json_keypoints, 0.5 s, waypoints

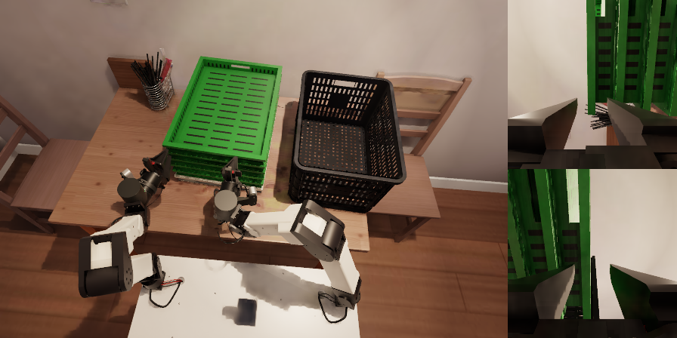R 332 74 242, 100 -7 1, -1 0 100, 37. L 347 298 232, 96 -26 3, 3 0 -100, 36. Camera -177 -16 1004, 54 3 -84, 8 -100 2
{"right": {"points": [212.0, 82.2, 240.4, 332.1, 73.9, 213.6, 331.4, 73.9, 270.2]}, "left": {"points": [231.1, 329.8, 228.9, 347.6, 298.1, 204.2, 345.9, 297.9, 260.3]}}

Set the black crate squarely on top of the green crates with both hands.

{"right": {"points": [262.8, -68.5, 346.8, 383.6, -60.8, 322.9, 381.4, -61.6, 379.8]}, "left": {"points": [220.5, 236.1, 216.0, 335.5, 196.1, 195.9, 331.6, 197.4, 253.1]}}
